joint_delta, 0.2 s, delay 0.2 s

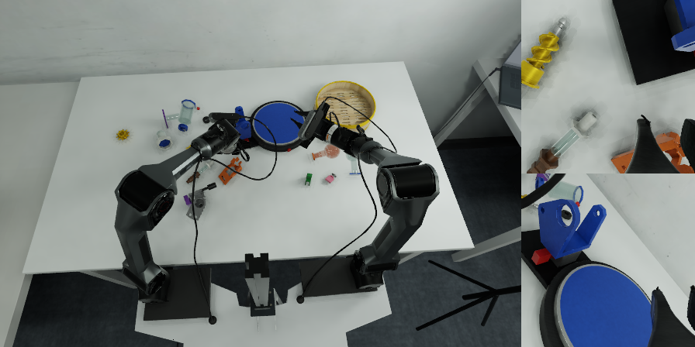R joints 2 101 -51 -60 -43 5, 440 -142 169, 72 63 -29, 67 -51 54, 20. L joints -37 110 -83 21 52 -44, 385 82 98, 38 6 -92, -6 -99 -9, 25. Camera -144 -4 924, 46 -1 -89, -6 -100 -1

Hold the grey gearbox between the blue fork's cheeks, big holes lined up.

R500500500500500500501 L588363636364467849501
